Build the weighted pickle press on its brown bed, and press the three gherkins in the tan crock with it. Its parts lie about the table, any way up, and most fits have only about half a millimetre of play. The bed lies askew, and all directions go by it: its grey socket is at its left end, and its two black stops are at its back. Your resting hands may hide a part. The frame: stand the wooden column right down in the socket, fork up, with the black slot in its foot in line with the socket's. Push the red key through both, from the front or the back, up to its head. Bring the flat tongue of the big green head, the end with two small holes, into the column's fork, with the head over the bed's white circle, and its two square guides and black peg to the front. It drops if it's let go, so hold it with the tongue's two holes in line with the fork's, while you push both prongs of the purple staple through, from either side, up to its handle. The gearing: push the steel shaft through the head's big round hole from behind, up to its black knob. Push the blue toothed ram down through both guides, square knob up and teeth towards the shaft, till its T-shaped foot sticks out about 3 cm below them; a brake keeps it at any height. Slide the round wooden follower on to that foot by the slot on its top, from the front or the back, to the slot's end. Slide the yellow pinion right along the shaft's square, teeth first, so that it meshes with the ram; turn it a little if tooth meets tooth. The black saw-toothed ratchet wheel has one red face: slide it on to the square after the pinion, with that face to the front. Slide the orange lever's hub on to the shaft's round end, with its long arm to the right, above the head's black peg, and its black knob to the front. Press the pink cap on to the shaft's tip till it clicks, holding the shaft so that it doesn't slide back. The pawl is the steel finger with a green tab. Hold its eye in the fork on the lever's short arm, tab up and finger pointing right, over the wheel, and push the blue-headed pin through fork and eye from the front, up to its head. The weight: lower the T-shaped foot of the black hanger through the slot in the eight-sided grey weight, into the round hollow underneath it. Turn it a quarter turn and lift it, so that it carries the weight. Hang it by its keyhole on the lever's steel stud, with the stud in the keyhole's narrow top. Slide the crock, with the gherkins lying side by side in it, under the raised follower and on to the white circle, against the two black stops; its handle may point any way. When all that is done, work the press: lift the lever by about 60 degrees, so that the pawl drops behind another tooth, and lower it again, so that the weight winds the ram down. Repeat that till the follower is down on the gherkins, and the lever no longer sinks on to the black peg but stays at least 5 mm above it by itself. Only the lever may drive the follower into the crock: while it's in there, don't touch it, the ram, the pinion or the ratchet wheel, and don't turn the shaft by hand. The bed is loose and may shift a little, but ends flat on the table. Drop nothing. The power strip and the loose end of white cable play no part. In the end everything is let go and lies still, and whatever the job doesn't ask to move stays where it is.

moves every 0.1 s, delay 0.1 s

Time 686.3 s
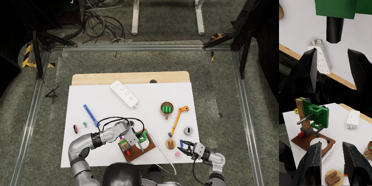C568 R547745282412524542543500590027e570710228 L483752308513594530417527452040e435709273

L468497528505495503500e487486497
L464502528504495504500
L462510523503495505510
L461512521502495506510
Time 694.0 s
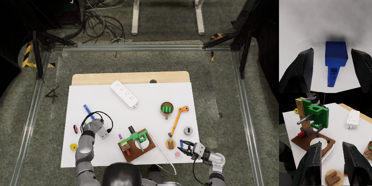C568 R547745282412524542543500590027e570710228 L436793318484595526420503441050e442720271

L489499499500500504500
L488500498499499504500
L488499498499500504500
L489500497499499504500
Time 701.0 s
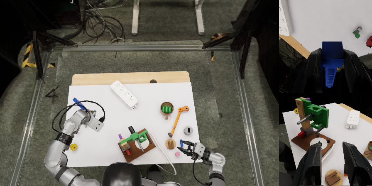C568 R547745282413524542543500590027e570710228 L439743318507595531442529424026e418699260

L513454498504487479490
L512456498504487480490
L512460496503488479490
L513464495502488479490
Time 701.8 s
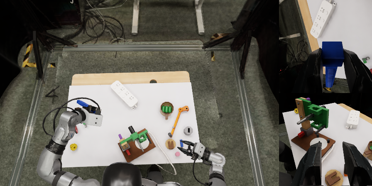C568 R547745282413524542543500590027e570710228 L451719316540580545484555418026e414696254

L517473493500490478490
L518476492499491478490
L519477491499492478490
L522480490497492478490
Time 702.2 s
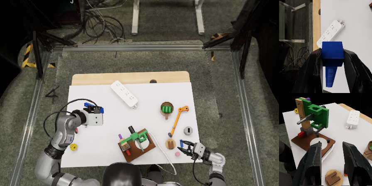C568 R547745282413524542543500590027e570710228 L459711314555567550507556418026e413695252

L524482489496492478490
L528485487494493478490
L531489485493494478490
L533493483491495480490e509518515
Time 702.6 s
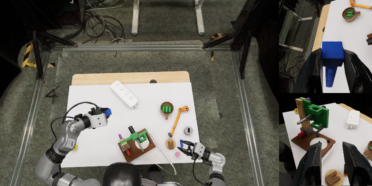C568 R547745282413524542543500590027e570710228 L469705310567553552527548417026e414698253

L535496482490495481490e513522520
L523498488492496488490
L521501488491495490490
L526502488490496489490
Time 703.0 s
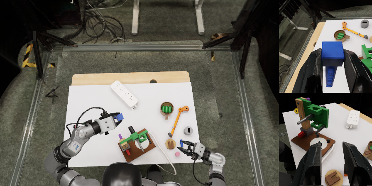C568 R547745282413524542543500590027e570710228 L480704305573544552539535415026e418704259

L522503488491498491490
L519505489491497493490
L523505489491496493490
L532507483488498491490
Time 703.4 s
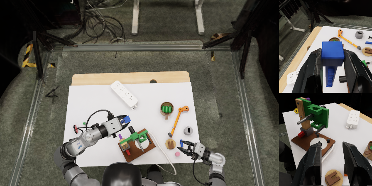C568 R547745282413524542543500590027e570710228 L491704300578539549544522413026e424708265

L526509486489497493490e510502507
L521510488490498495490e503499502
L518508491492498495490
L517507491493499495490
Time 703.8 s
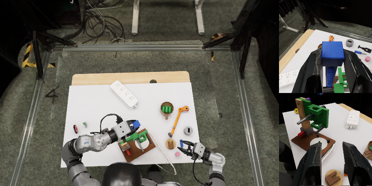C568 R547745282413524542543500590027e570710228 L499707297579538548548511413026e429710269

L513507493494499497490
L510507495495499498490
L508507496495500498490
L508505496496500498490
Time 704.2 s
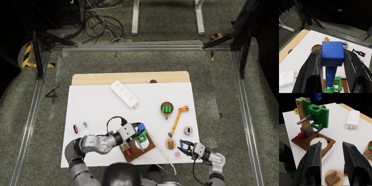C568 R547745282413524542543500590027e570710228 L504708295580537547549506413026e431712270

L507505497496499498490e499499500
L507506496496499499490e499499500
L506505497497499499490
L504503498
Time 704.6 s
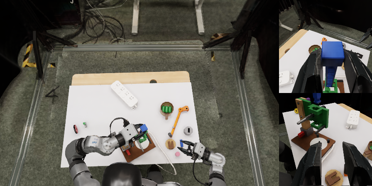C568 R547745282413524542543500590027e570710228 L506709294580537547550503413026e432712270

L502502499
hold
hold
L500504499498501499490
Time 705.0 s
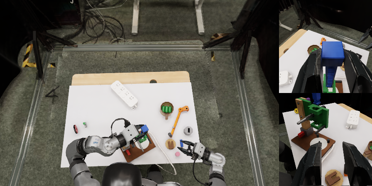C568 R547745282413524542543500590027e570710228 L506709293580537547550503413026e432712270

L500507499497502499490
L500507499497501499490
L499503502
L499501502
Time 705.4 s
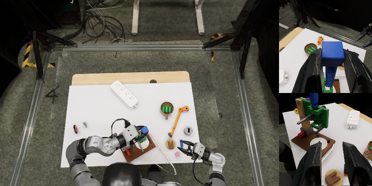C568 R547745282413524542543500590027e570710228 L506712292581538545548499412026e432713269

L499500502
L499500502
L499500502
L499500502
L499500502
L499501502
L499500502
L499500503
L499500503
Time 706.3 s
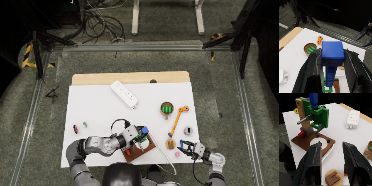C568 R547745282413524542543500590027e570710228 L506712292581538545548499412026e432714269

L499500503
L499500503
L499500503
L499500503
L499500503
L499500503
L499500503
L499500502
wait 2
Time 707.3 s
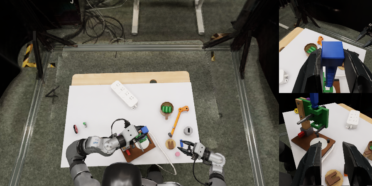C568 R547745282413524542543500590027e570710228 L506712292581538545549499413026e432714269

L499500502
L498501503501499499490
L499501503
L499500502
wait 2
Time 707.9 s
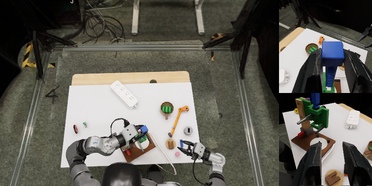C568 R547745282413524542543500590027e570710228 L506712293581537546550499413026e431715269

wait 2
L500500499
L500502500
L500503500
L499504500
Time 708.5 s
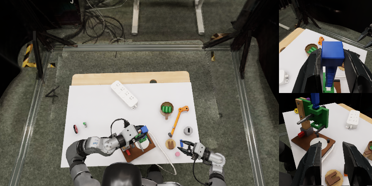C568 R547745282413524542543500590027e570710228 L506712293581536546550500413026e431715268

L500503499501500501490
L500503499
L500505500
L500508499
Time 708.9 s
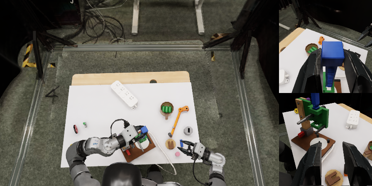C568 R547745282413524542543500590027e570710228 L506713293581536547550501413026e431716268

L500509499
L500509500
L501509500
L501509500
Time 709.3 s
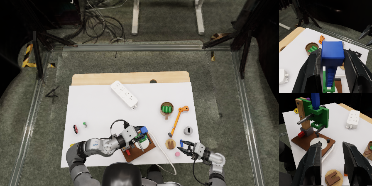C568 R547745282413524542543500590027e570710228 L506716293581536546549500413026e431718266

L501509499
L500509499
L501509499
L501509499
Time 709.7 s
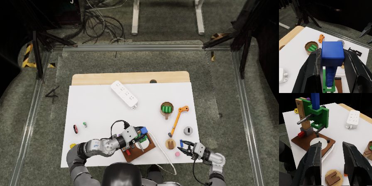C568 R547745282413524542543500590027e570710228 L505718293581536546550500413026e431720265

L501510499
L500509499
L501509498
L501509498
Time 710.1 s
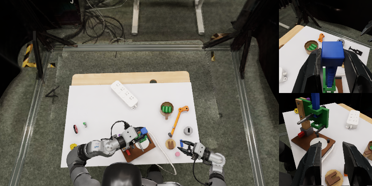C568 R547745282413524542543500590027e570710228 L505720293581536546549500413026e430721263

L501509498
L500510498
L501510498
L500510498
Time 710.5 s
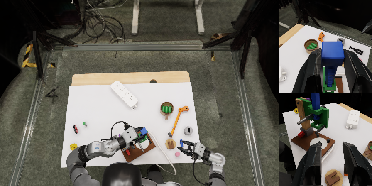C568 R547745282413524542543500590027e570710228 L505723293581536546550500413026e430723262

L500510499
L500510498
L500510499
L500510498
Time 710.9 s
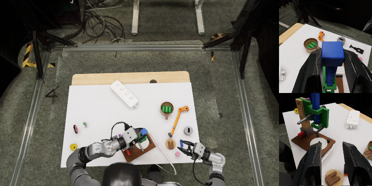C568 R547745282413524542543500590027e570710228 L505725293581536546550500413026e430724260

L500510498
L500509498
L500509498
L500510498
